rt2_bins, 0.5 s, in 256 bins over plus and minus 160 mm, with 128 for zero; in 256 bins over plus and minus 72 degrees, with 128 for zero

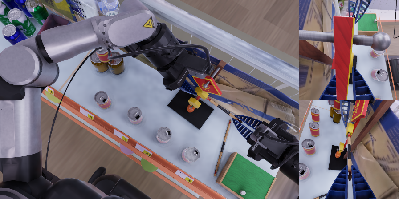R 443 -150 222, 31 77 -56, 93 -11 36, 7. L 460 4 228, 0 -70 -71, -100 0 0, 16. Camera 201 4 843, 25 15 -96, 52 -85 0

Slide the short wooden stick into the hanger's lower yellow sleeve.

0 127 122 127 128 128 128 255 128 128 128 128 128 128 234
